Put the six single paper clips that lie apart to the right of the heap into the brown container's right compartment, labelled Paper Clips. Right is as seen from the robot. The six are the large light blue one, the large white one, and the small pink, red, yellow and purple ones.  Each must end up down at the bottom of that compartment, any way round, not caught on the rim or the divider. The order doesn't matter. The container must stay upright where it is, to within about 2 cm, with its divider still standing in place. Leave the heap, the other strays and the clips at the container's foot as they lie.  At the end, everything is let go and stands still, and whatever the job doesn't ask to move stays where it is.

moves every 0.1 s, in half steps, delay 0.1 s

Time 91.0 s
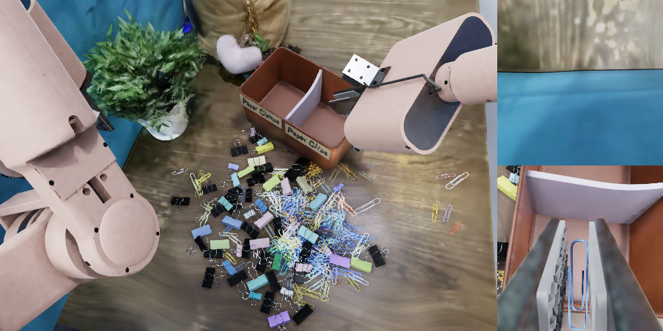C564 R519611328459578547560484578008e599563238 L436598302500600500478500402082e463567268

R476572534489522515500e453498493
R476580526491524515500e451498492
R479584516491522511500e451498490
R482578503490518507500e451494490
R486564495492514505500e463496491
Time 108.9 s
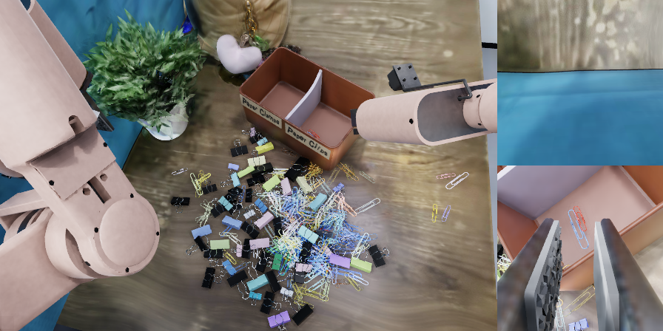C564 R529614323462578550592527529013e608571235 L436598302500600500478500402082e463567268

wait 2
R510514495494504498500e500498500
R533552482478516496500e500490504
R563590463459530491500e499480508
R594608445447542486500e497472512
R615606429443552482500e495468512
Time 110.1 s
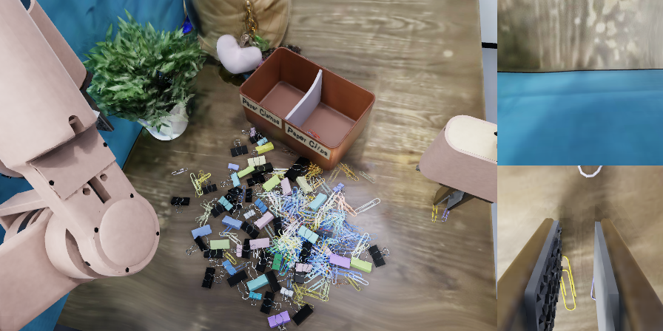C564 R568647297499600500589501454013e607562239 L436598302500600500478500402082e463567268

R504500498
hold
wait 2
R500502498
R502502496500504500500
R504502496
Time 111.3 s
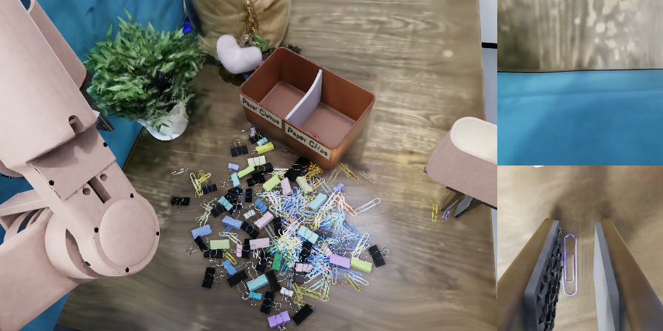C564 R568647296500600499586500449013e608562239 L436598302500600500478500402082e463567268

R500506500
R500506500
R498506500
R498504500
R500504498
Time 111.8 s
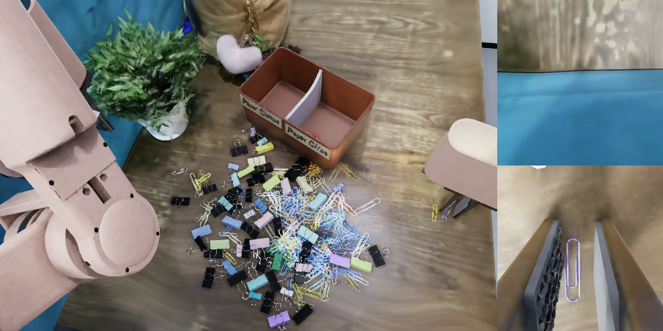C564 R568648296500600499586500448013e607562239 L436598302500600500478500402082e463567268

hold
hold
hold
hold
hold
R500502500500500500494
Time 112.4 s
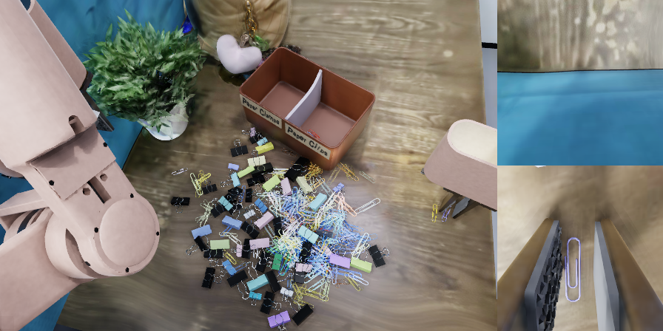C564 R568648296500600499586500448013e607562239 L436598302500600500478500402082e463567268

R500502500500500500494
hold
hold
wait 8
R494492504504496502500
R491484509506494502500
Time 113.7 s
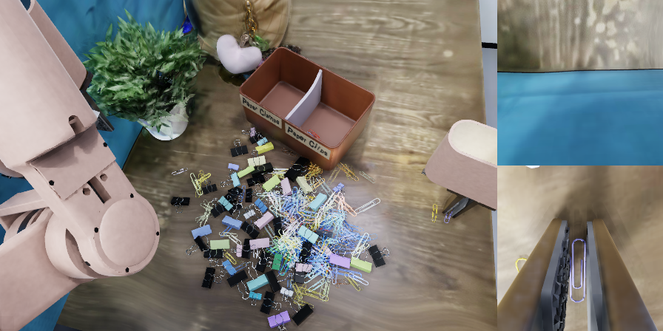C564 R568648296500600500586500449006e608562239 L436598302500600500478500402082e463567268

R479472518514484503508
R468464524520474504500
R456458531523472506500
R449452538523474506500
R443450542524472504500
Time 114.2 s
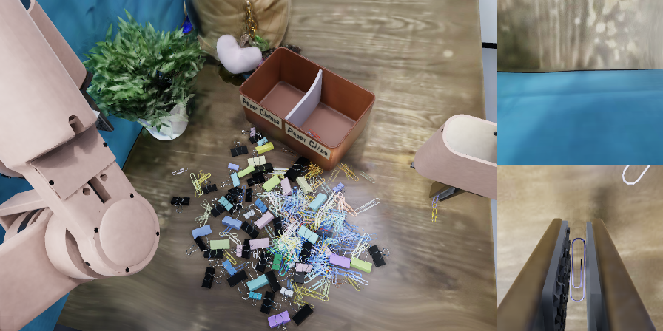C564 R559639303494598516594511469006e611562239 L436598302500600500478500402082e463567268

R441452543524472504500
R441454541523472506500
R443454540523474506500
R441452543523474506500
R439452543522472504500
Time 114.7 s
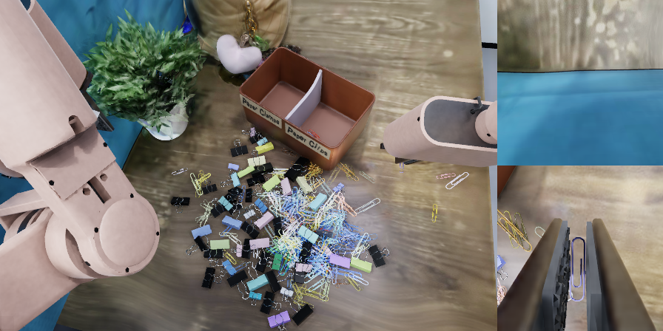C564 R543626315482592534598520498006e609560240 L436598302500600500478500402082e463567268

R439454543524474504500
R437454541525474506500
R443458538523472506500
R447460536523474506500
R458470527519478507500
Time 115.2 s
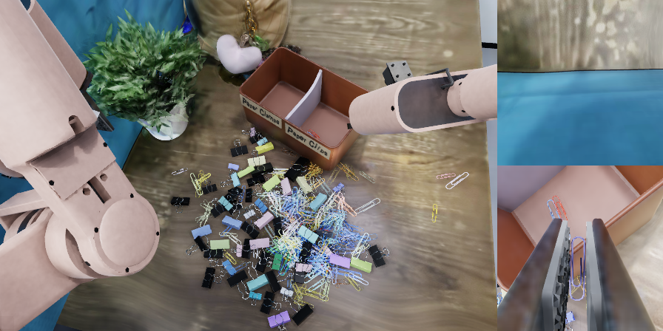C564 R527614326467582548594521529006e607558240 L436598302500600500478500402082e463567268

R469478520516480505500
R485490511508490503500
R498498502
hold
hold
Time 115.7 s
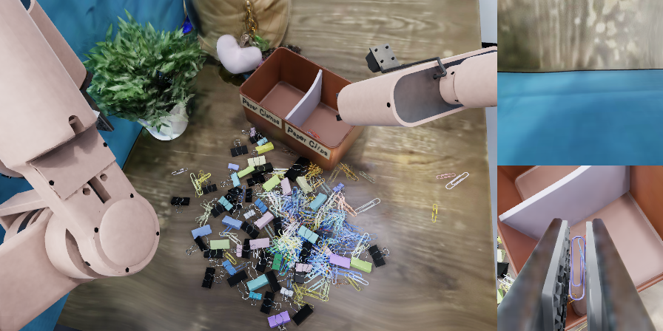C564 R523611328461577550590521538006e606559240 L436598302500600500478500402082e463567268

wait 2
R498500504e494500500
R495502518504498498500e484502499
R491510535508494497500e472506496
R487520541510490495500e462508495
R487532541510490493500e453510493
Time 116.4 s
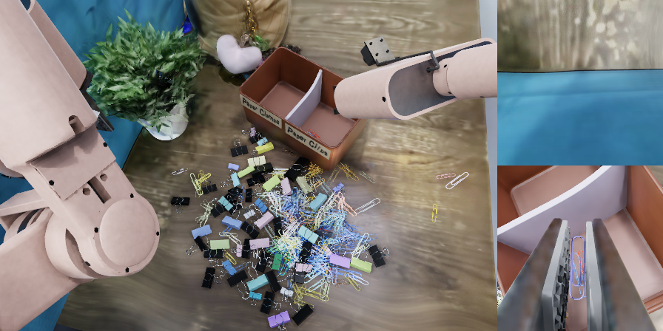C564 R522613335460575552588516544006e601560239 L436598302500600500478500402082e463567268

R484546533510488493500e449510490
R484560521507486491500e449510488
R480570505505486490500e447506488
R475572492503486488500e449504488
R477570482501486490500e455502487
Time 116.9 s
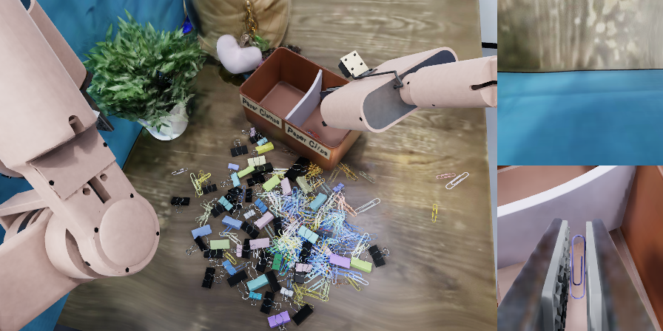C564 R519629340461576553583503556006e590562237 L436598302500600500478500402082e463567268

R478556476499488492500e467502490
R485534483500492496500e477500494
R491514493e488498497
hold
hold
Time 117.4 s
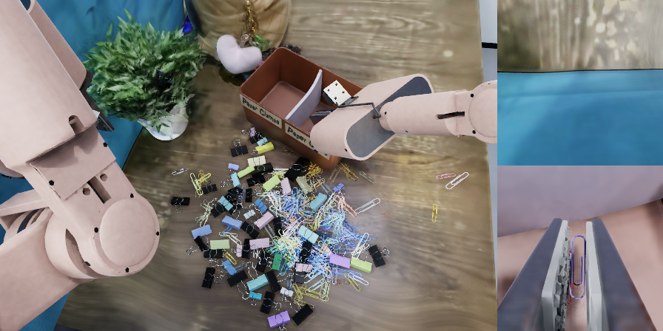C564 R516637337460577550579501561006e585562235 L436598302500600500478500402082e463567268

hold
hold
R500498500500500500514
R500500500500500500513
hold
hold
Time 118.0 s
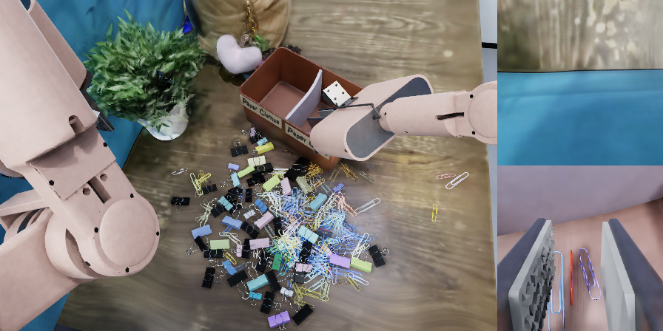C564 R516637337461577550579500561019e585562235 L436598302500600500478500402082e463567268

hold
hold
R506482494
R511466487
R524448476494512506500
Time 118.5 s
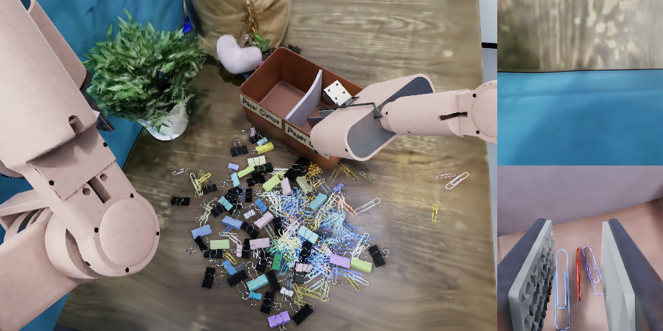C564 R516633335460577550579501561019e589565235 L436598302500600500478500402082e463567268

R532432470487524515500
R543432465487526515500
R551438460485528517500
R549454462485528517500
R546466467487528517500
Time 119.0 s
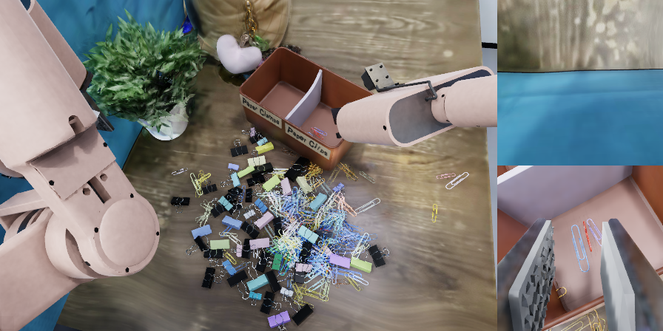C564 R526617325461578549590523536019e604571235 L436598302500600500478500402082e463567268

R527484482493514509500e534504499
R510498497e516494503
hold
hold
hold
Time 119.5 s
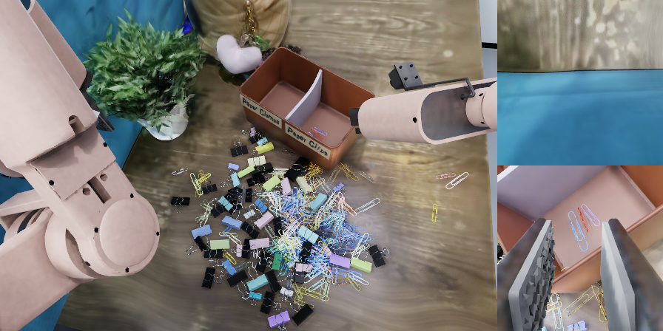C564 R529614323461577550591527530019e609571235 L436598302500600500478500402082e463567268

R508514493494504498500e500498500
R524550478479512494500e494490504
R547590458463520487500e487480509
R569608437450530480500e481470511
R588604421444538476500e477466514
R600590412446540474500e477464514
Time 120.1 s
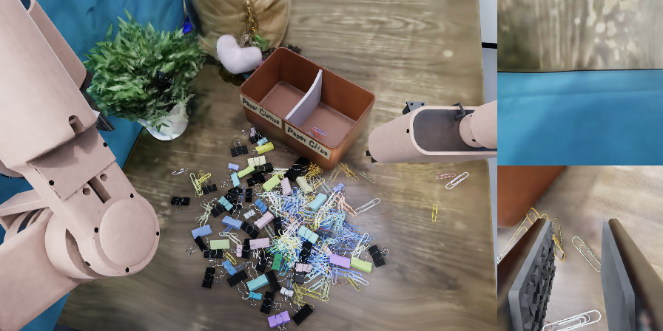C564 R544637310481595524598520498019e606567237 L436598302500600500478500402082e463567268

R596564417454538473500e481466511
R579538432464532477500e483472509
R547516456479520486500e488484505
R517504483492508495500e498496502
hold
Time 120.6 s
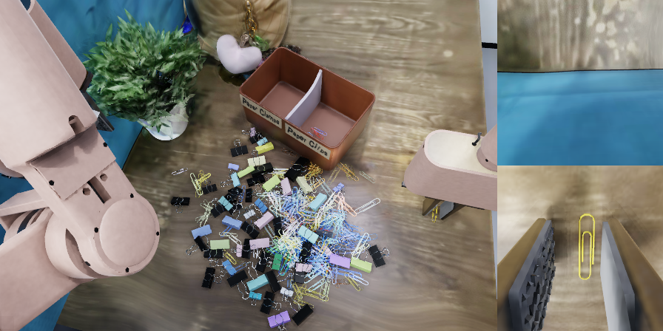C564 R561647295500600499596500472019e602561239 L436598302500600500478500402082e463567268

hold
hold
hold
R502502502
R504502502
R506502502
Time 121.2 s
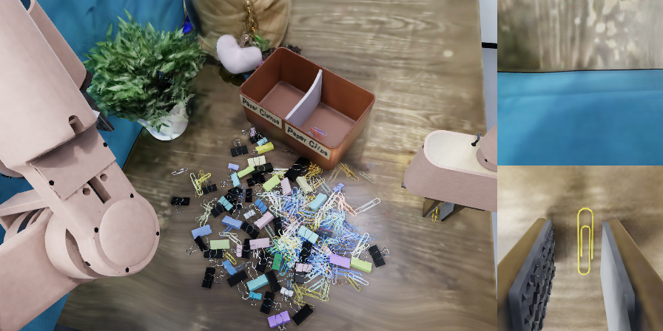C564 R561647295500600498596500472019e602561239 L436598302500600500478500402082e463567268

R504500502
R502502500
R502504498
R502504498
R500504500
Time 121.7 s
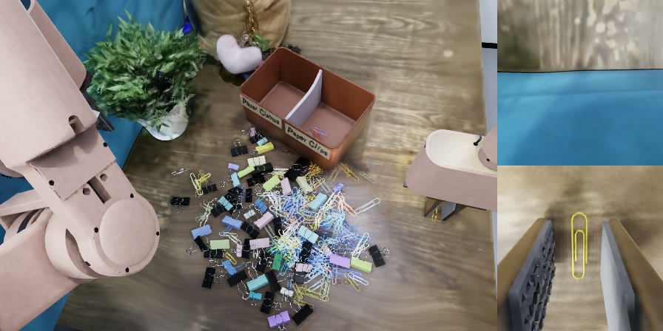C564 R562647295500600498596500471019e602561239 L436598302500600500478500402082e463567268

R500504500
R500504500
R500506498
R498506498
R498504500
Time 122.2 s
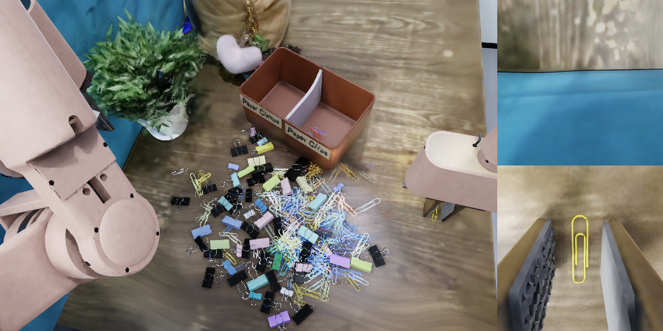C564 R561648295500600499596500471019e602561239 L436598302500600500478500402082e463567268

R498504500
hold
hold
hold
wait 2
R500502500502500502488
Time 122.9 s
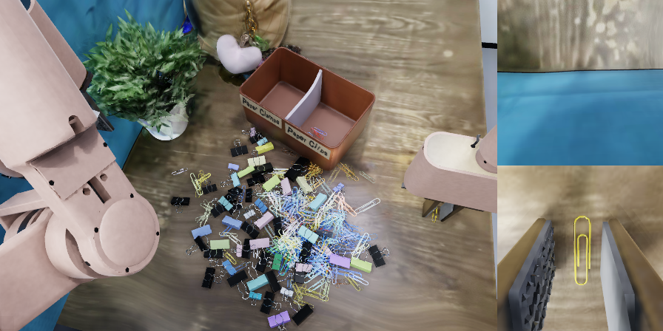C564 R561648295500600499596500471019e602561239 L436598302500600500478500402082e463567268

R500502500502500502488
hold
hold
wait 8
R494494504502496500500
R490484507506492502500
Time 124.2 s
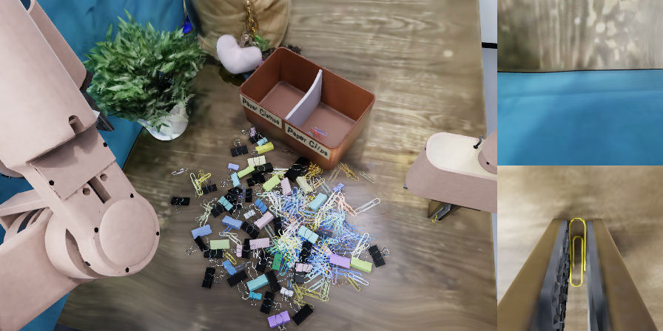C564 R561648295500600500596500472006e604562239 L436598302500600500478500402082e463567268

R479472514514482505500
R472466522519474507500
R462462529521474506500
R454456533523474506500
R451456536523472506500
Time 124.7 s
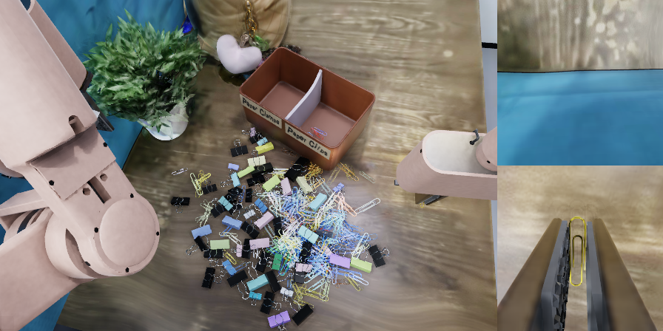C564 R552639301493598516599508494006e607563238 L436598302500600500478500402082e463567268

R449456538523472506500
R447456538521474506500
R447456538521474506500
R445458536523472506500
R445458536523472506500
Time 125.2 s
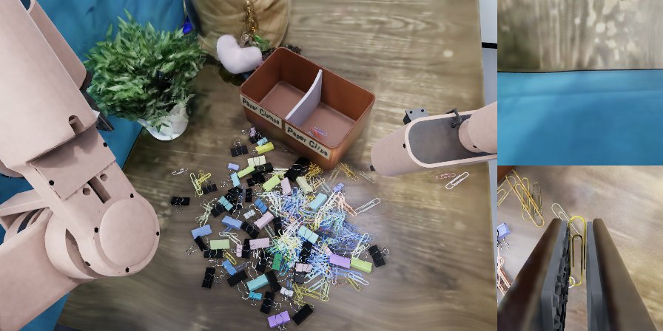C564 R539628312481593532597512522006e607561239 L436598302500600500478500402082e463567268

R445458538521474506500
R445458538521474508500
R446460534523474508500
R452464534523474506500
R462472525519476507500
